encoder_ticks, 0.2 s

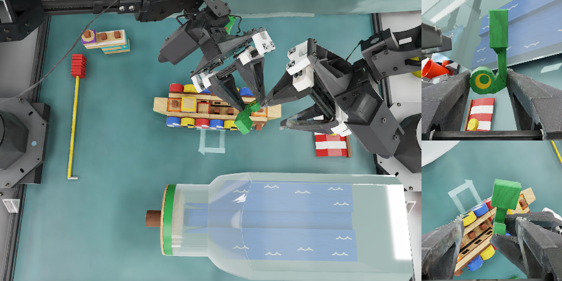R joints -12 -24 39 32 37 -99, 13 -108 231, -19 69 -70, 46 69 55, 45. L joints 26 33 -8 -77 80 160, 44 -70 186, -83 -48 -27, -18 70 -69, 29. Camera -126 4 667, 21 -1 -98, 1 -100 1
1908,1776,2496,2416,2471,923,45,2349,2428,1962,1167,2956,3871,29

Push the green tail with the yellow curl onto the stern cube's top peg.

1909,1785,2481,2425,2463,921,45,2350,2428,1962,1167,2956,3871,0
